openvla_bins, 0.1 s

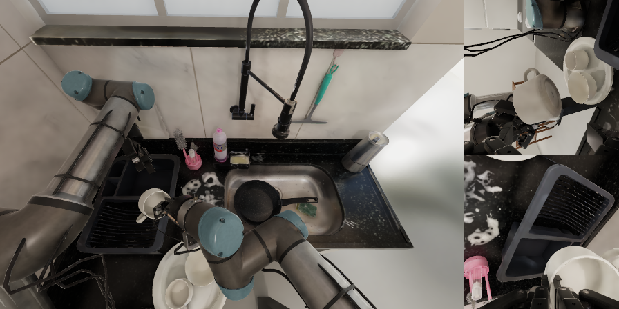R -200 147 551, -61 3 79, -79 12 -61, 7. L -278 57 573, 50 86 -12, -10 20 98, 87. Camera 866, 1 -57 -82

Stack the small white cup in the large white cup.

129 130 127 122 136 118 0 127 127 129 133 126 130 255
